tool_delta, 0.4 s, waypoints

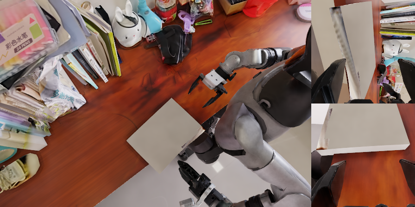R 149 639 228, -60 60 -54, -66 1 75, 67. L 79 636 -7, -66 31 68, -13 -94 31, 65. Camera 701, 0 95 31, 100 0 0

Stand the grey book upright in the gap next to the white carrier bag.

R500500500499501500499 L495460521486494487501
